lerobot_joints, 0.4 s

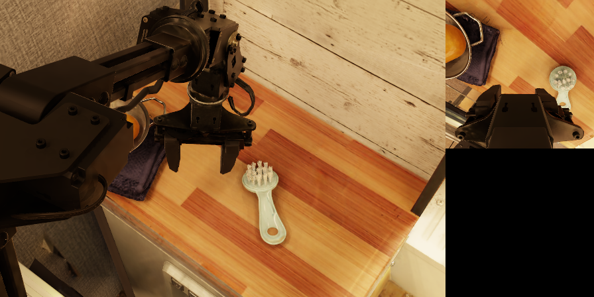R joints 12 12 23 2 64 -26, 269 60 63, -16 -2 -99, 61 -79 -8, 42. Camera 16 -163 611, 43 33 -84, 61 -79 0
{"j1.pos": 12.5, "j2.pos": 11.6, "j3.pos": 23.0, "j4.pos": 1.8, "j5.pos": 63.9, "j6.pos": -25.9, "grip.pos": 74}

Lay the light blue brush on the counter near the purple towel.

{"j1.pos": 4.1, "j2.pos": 10.0, "j3.pos": 26.2, "j4.pos": 0.9, "j5.pos": 57.2, "j6.pos": -39.0, "grip.pos": 76}
